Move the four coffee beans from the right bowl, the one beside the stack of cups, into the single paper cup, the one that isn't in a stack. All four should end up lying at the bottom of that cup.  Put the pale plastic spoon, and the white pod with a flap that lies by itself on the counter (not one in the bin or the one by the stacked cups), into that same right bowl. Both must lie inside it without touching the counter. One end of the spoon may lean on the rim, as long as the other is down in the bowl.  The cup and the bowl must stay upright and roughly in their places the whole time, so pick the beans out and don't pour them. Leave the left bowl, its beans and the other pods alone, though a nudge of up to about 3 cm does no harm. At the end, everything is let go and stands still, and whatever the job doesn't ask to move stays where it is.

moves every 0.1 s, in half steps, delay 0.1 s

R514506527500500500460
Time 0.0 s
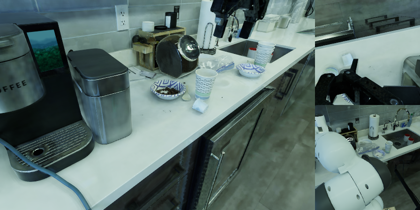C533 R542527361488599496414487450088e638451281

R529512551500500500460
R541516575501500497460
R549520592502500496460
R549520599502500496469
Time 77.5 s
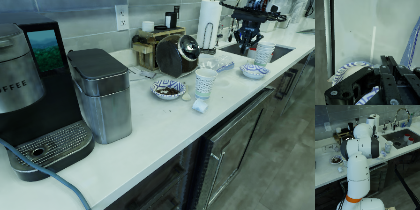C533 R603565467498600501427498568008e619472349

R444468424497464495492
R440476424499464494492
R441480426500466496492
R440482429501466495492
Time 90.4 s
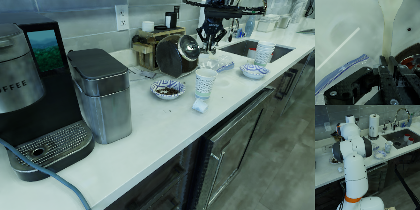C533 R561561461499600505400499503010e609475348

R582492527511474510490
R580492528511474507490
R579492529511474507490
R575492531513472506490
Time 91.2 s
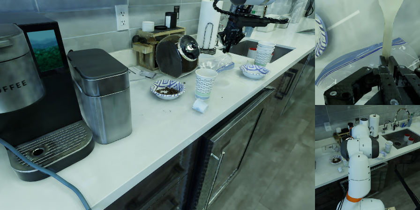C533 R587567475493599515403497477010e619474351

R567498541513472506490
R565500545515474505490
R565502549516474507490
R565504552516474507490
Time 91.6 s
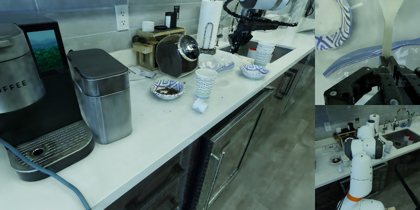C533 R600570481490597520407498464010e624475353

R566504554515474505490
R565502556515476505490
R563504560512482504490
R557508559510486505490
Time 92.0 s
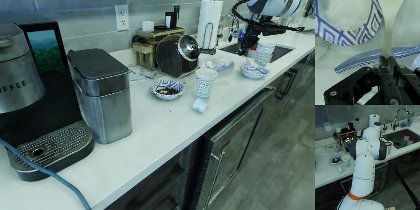C533 R612574487487596524411500454010e629478356

R535502549508492505490
R521510541506494506490
R507514535504496507490
R503516531504498507490
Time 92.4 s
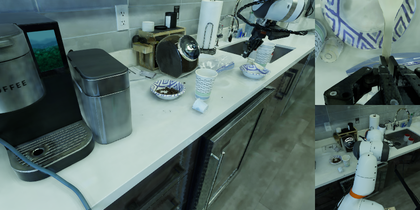C533 R621578491487596526413501451010e632483360

R502514529504498507490
R500508526506498506490
R495502522506498506490
R493498519504498507490
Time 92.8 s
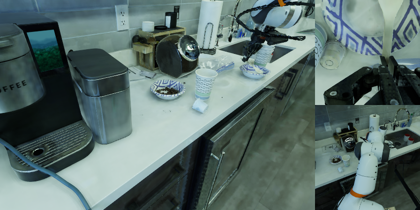C533 R622584493486596526413501450010e633486363

R492494517503498505490
R492494517503498505490
R492494517503498505490
R493492516506498506490
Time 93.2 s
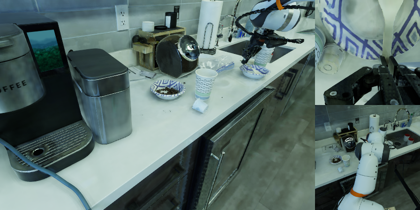C533 R622587493486596525413501450010e633488364

R492486514506498506490
R492482514506500506490
R491478512503500505490
R490476511503500505490
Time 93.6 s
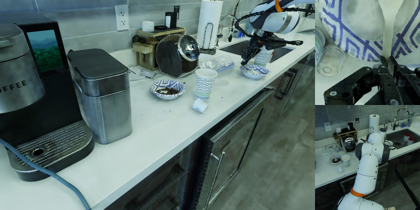C533 R623589494486596526413501450010e633489364

R490476511503500505490
R490476511503500505490
R494478509
R496482505
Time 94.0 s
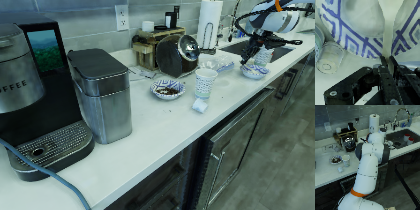C533 R622588495485595527413501450010e633489364

R500490500
R500496496
R499498494
R499500494
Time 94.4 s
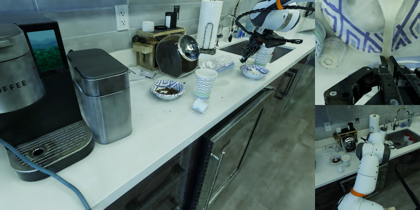C533 R621586496484595528413500450010e634489364

R499500494
R500500493
R501500495
R501500495
R501500495
R501498495
R501498495
R501498497
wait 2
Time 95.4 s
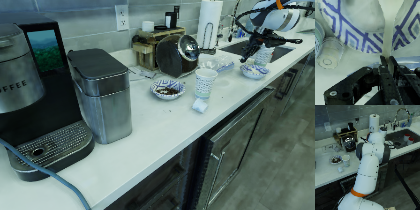C533 R621586496484595527413500450010e634489364

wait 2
R501514497
R502526499
R502528499
R502526503
R502520511503500501514
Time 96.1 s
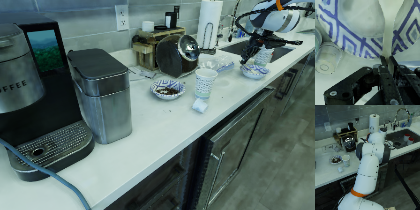C533 R621588494484595526414499450010e634489364

R502516515504500500510
R503512517504500500510
R502510518
R506480510
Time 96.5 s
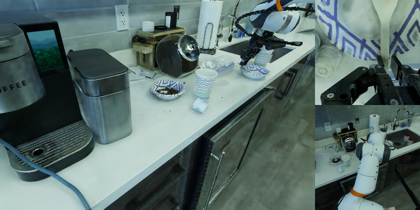C533 R621589493484595525414498449020e634489364

R509452504
R514404496
R518364484
R497356457501496497540
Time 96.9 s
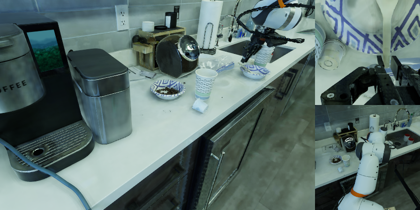C533 R622583494484595527414500450020e634486362

R476364435500492496540
R453412416500492496540
R441456407499492494539
R434488404497492495529
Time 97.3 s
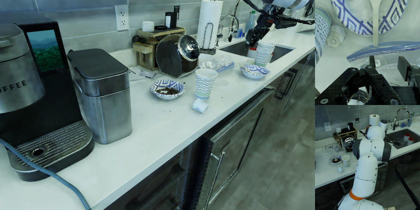C533 R621564490483594528415500448042e634476355

R435502409499494494520
R438502414503494493510
R440500417505496492500
R442496416505498492500
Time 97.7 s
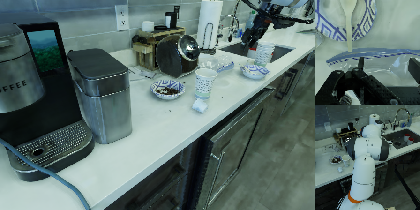C533 R609564475482595525418500442072e631468345

R442492416505498492500
R441490419505498492500
R442490421505498492500
R440490422505498492500
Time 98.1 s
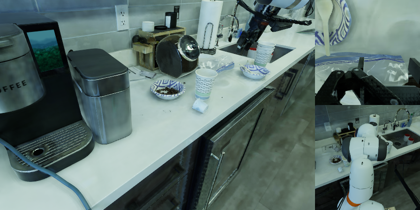C533 R600564463483596524420501440072e628462337

R441490423506498494500
R440490424506498494500
R441490426506496494500
R441488426507496493500
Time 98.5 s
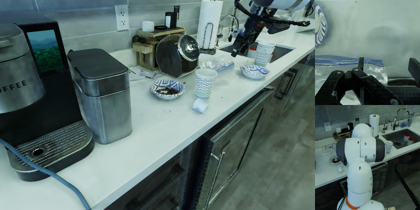C533 R590564451484596523422502437072e626458329

R440488429507496493500
R440488429507498493500
R437486428507498496500
R438486430507498496500
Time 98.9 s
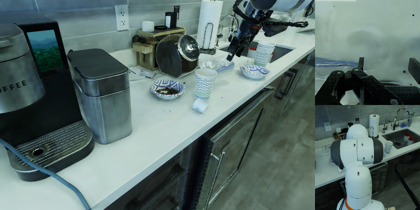C533 R581564440485596522425503434072e625455322

R437486431507498496500
R438486433509496495500
R436486434509496495500
R436484434509496495500
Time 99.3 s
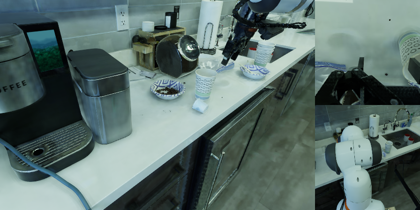C533 R573564430486597521427504432072e624453316

R436484434508498498500
R434484435508498498500
R434484435508496498500
R434484435510496496500
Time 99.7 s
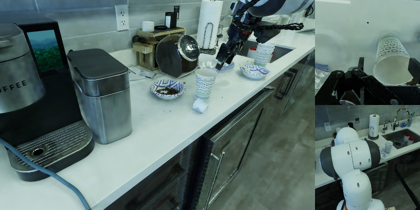C533 R562564417487597521429506429072e624452310

R433484436508496498500
R433484436508498498500
R431486437508498498500
R436500441509498499500
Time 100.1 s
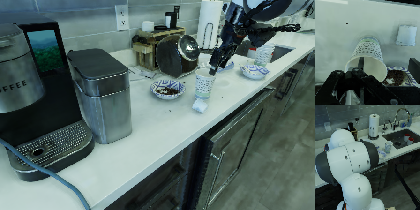C533 R553564405488597521432507427072e623451305

R443510448509500499500
R455512464507500500500
R466520483507502500500
R475522497507502503500
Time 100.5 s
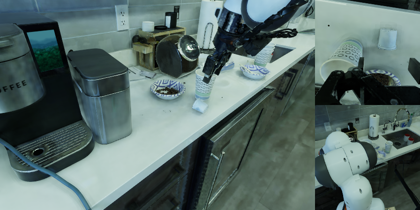C533 R547567396489597521433508426072e623451302

R475524506507502503500
R474524507507502503500
R470522509507502503500
R470518509505502504500
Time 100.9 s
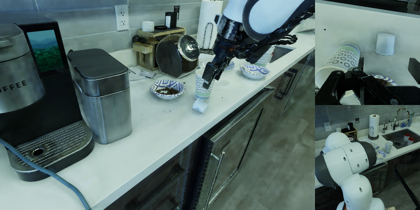C533 R547571394490597522433510426072e622451303

R471512511505502504500
R472510512505500504500
R473510514505500504500
R473512514505502504500
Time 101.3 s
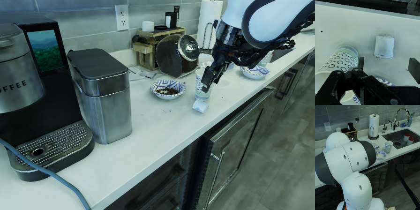C533 R546574394490597522433509426072e621451305

R473508514505502504500
R473504514505502504500
R474500516505502504500
R474496516505502504500
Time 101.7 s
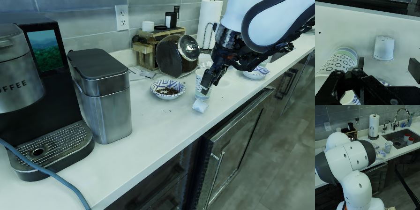C533 R546576393490597522433509426072e621452306

R476494515505500504500
R477496512
R482496509
R488498507
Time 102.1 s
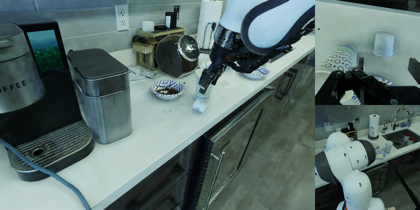C533 R544576394488596524433510427072e620452307

R494498506
R498500504
hold
hold
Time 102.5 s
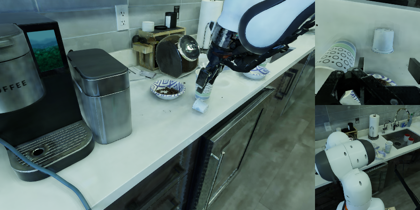C533 R543576395488596524433510427072e620452308

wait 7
R503524501500502500500
R500548504500504500500
R499574503500506500500
R499592503499508503500
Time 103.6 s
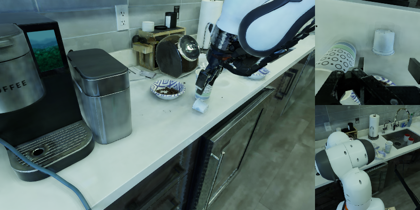C533 R543578395489596524432511427072e619453310

R499594503498506504500
R499590503498504504500
R498570504
R495554503
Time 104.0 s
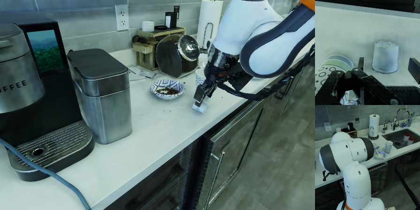C533 R544591395489596524431510428072e616456319

R492534502499502503460
R489522502501502502460
R489510502501502502460
R489502502501502502460
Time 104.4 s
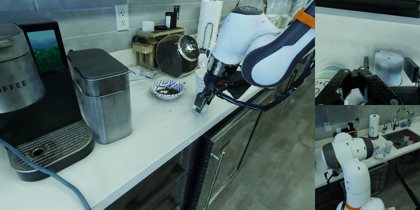C533 R544596395489597524430510429059e615458324

R490498504501500502460
R492498502501500502462
R494470501501500502466
R494440501501500502466
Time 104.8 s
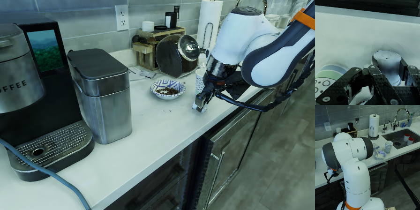C533 R543597396489596524430510429035e615458324

R496392500499504503466
R502354496498508501490
R511326495494522501490
R519316493492534502490
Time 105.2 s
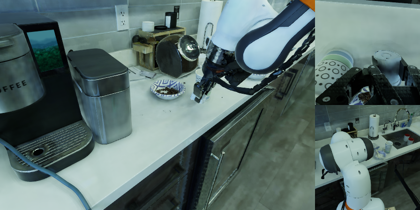C533 R541585398487596524427507432035e617455317

R542342512489544505490
R563372530487548506490
R577424545485548507490
R581462556485546507490
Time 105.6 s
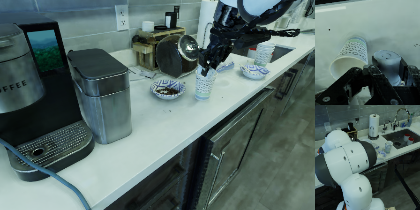C533 R546562401490597523415503448035e622451304

R578488558485542507490
R572500557485542507490
R565502556484540508490
R559502558484540508490
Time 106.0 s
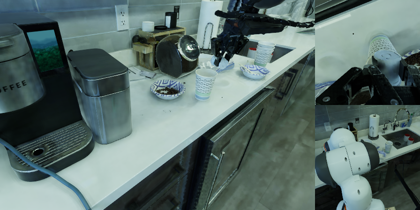C533 R560558411493598521405500467035e624451304

R558504561484540508490
R557504563486540508490
R557508563486540508490
R557510563485540507490
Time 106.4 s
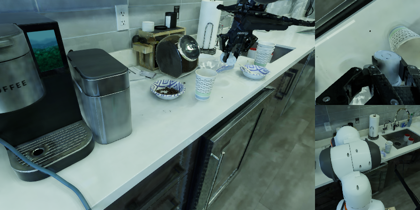C533 R571559420494598518401497487035e625452309

R557514563485540507490
R557516563485540507490
R557520563485540507490
R557522563487540506490
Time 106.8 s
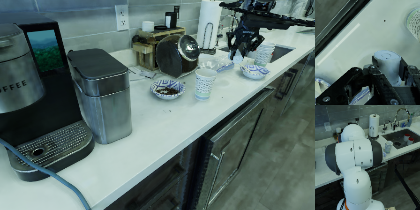C533 R580560429495599515400495504034e625453315

R557522566487542506490
R557522566487542506490
R558522568487540506490
R558522568489540505490
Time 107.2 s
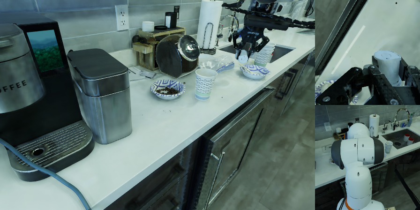C533 R592563439497599512404494527034e626456324

R558522568489540505490
R558522568488540503490
R558522568488540503490
R559522570488540503490
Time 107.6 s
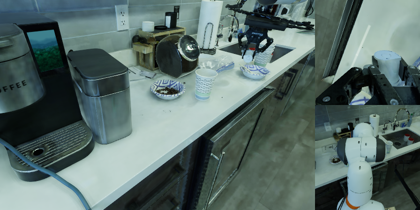C533 R603566449498600509411494546034e627459332

R559522570488540503490
R559524570488540503490
R557524571490540504490
R555524572490540504490
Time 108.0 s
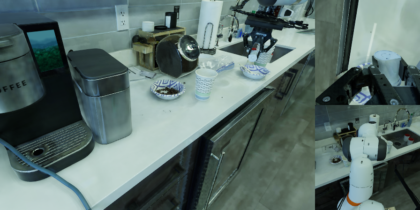C533 R614569458500600506422496563034e628465341

R555524572490540504490
R554524573489540505490
R554524573490538504490
R553524575491534505490
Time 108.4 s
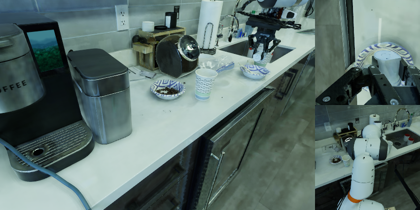C533 R625572468502600503436499577034e630472350

R550532575493528504490
R548538571494522506490
R528532553494514506490
R516542542494508506490
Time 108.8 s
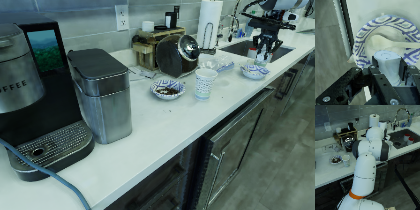C533 R635575477503600501448501585034e632481358

R505546532496504505490
R500546526497502507490
R495538519497500507490
R492534514497500507490
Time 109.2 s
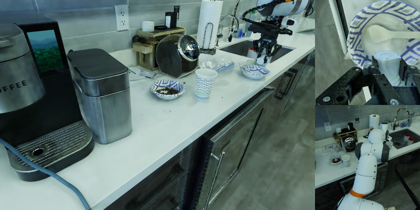C533 R639582481503600500449502586034e633488363

R490530511497500507490
R488528507499500505490
R487526506499500505490
R487524506500500507490
